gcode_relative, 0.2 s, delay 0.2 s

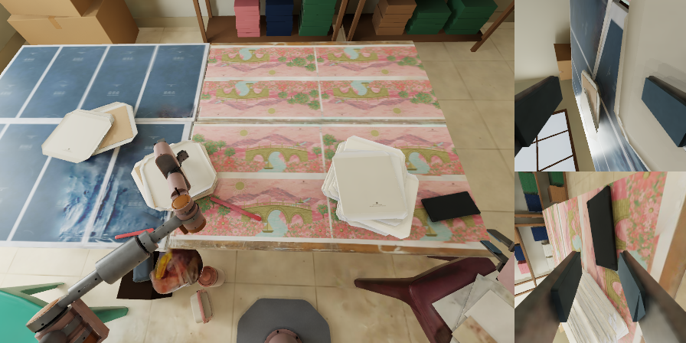R 442 -521 105, 79 -3 -61, -61 1 -79, 32. L 707 428 114, 78 46 -43, -37 -22 -90, 70. Camera 318 93 757, 44 4 -90, 3 -100 -3

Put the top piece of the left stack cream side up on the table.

T1 G91 G1 X0.0 Y0.0 Z0.0 A0.0 B0.0 C0.0 S32.5
T2 G91 G1 X-0.3 Y-0.2 Z-6.7 A0.0 B0.0 C0.0 S70.1
